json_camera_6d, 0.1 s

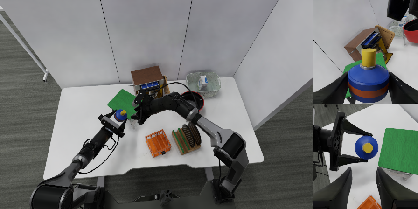R -96 40 847, -72 23 65, 31 -74 60, 36. L -179 58 912, 44 -61 66, 74 66 12, 58. Camera 1035, 0 -51 -86
{"right": {"position": [-0.096, 0.040, 0.847], "rotation": [-0.620, -0.635, -0.460, 0.307, -0.736, 0.603], "gripper": 0.036}, "left": {"position": [-0.179, 0.058, 0.912], "rotation": [0.505, -0.440, -0.743, 0.745, 0.657, 0.117], "gripper": 0.058}}

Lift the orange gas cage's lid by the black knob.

{"right": {"position": [-0.066, 0.061, 0.844], "rotation": [-0.616, -0.690, -0.380, 0.432, -0.699, 0.569], "gripper": 0.036}, "left": {"position": [-0.180, 0.058, 0.914], "rotation": [0.505, -0.447, -0.738, 0.747, 0.655, 0.115], "gripper": 0.017}}
